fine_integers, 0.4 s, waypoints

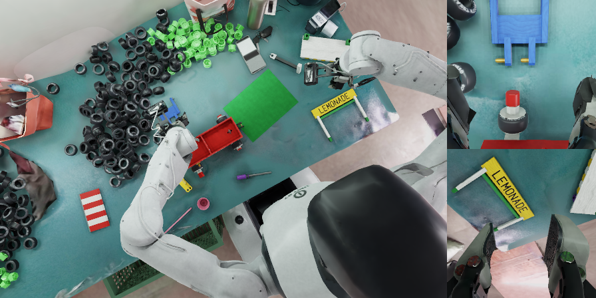R 371 -340 259, 1 1 -100, 87 -50 0, 50. L 535 235 105, 51 1 -86, 3 -100 1, 102. Camera 296 130 1265, 4 -2 -100, -48 -88 0
37077,-33992,25877,-27202,-15681,-171,5020,53501,23536,10519,-30244,-501,-8383,10221

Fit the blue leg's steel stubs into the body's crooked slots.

37080,-34004,25878,-27210,-15684,-166,5038,54383,23849,6584,-29903,-458,-9441,10299
